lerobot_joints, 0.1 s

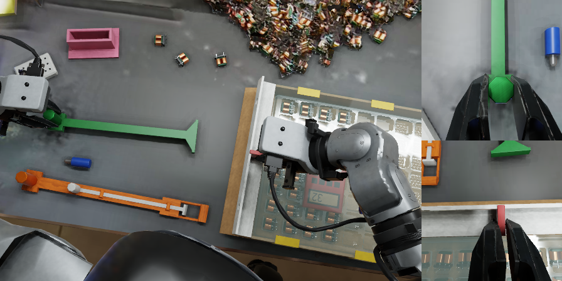R joints -60 -35 55 10 18 20 64, 255 10 62, -21 63 -75, 95 30 -1, 6. L joints 11 84 -15 38 -39 -35 -70, 156 334 40, 20 -54 -82, -93 -37 2, 18. Camera 100 17 724, 20 11 -97, 47 -88 0
{"right_j1.pos": -60.1, "right_j2.pos": -34.9, "right_j3.pos": 54.6, "right_j4.pos": 9.5, "right_j5.pos": 18.4, "right_j6.pos": 20.3, "right_j7.pos": 64.1, "right_grip.pos": 8, "left_j1.pos": 10.7, "left_j2.pos": 84.2, "left_j3.pos": -14.5, "left_j4.pos": 37.6, "left_j5.pos": -39.0, "left_j6.pos": -34.9, "left_j7.pos": -69.7, "left_grip.pos": 23}

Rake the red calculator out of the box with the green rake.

{"right_j1.pos": -54.3, "right_j2.pos": -32.6, "right_j3.pos": 49.9, "right_j4.pos": 22.8, "right_j5.pos": 22.4, "right_j6.pos": 1.7, "right_j7.pos": 68.4, "right_grip.pos": 0, "left_j1.pos": 11.2, "left_j2.pos": 84.4, "left_j3.pos": -14.2, "left_j4.pos": 37.8, "left_j5.pos": -39.3, "left_j6.pos": -35.2, "left_j7.pos": -69.6, "left_grip.pos": 0}
